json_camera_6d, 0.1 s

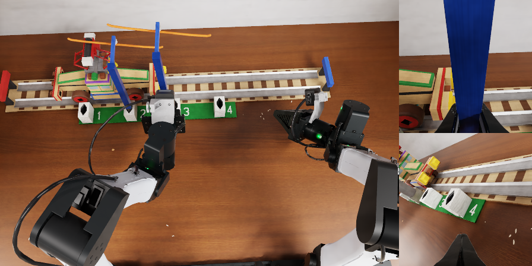R 208 -49 876, -75 -41 51, 62 -21 75, 0. L -88 -90 853, -2 -84 55, 100 -2 0, 16. Camera 899, 0 -37 -93
{"right": {"position": [0.208, -0.049, 0.876], "rotation": [0.206, -0.887, -0.412, 0.623, -0.206, 0.754], "gripper": 0.000}, "left": {"position": [-0.088, -0.090, 0.853], "rotation": [-0.014, -0.545, -0.838, 1.000, -0.021, -0.002], "gripper": 0.016}}

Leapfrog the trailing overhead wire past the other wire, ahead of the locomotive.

{"right": {"position": [0.208, -0.050, 0.875], "rotation": [0.206, -0.888, -0.411, 0.624, -0.205, 0.754], "gripper": 0.000}, "left": {"position": [-0.080, -0.105, 0.861], "rotation": [-0.033, -0.514, -0.857, 0.997, -0.081, 0.010], "gripper": 0.000}}
